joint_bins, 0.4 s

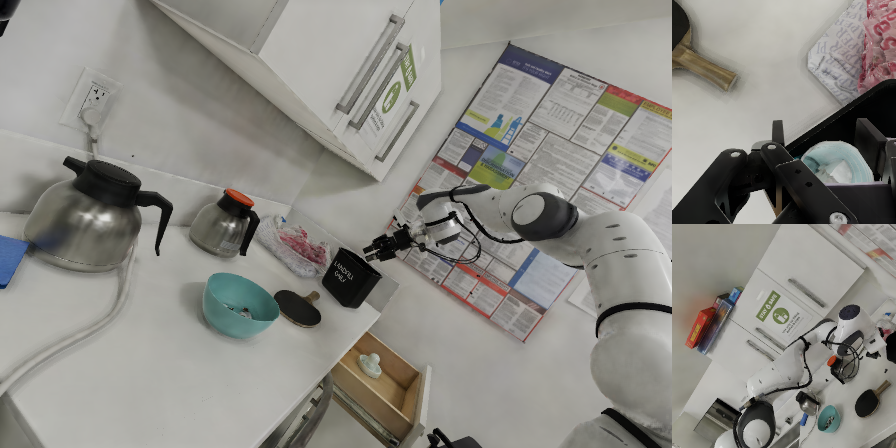R joints -25 46 -4 -71 42 122 66, 755 -273 212, 40 39 -83, 86 -48 19, 56. Camera 48 656 384, 70 -70 -12, -55 -64 53

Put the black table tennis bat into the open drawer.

145 130 123 128 101 125 103 163
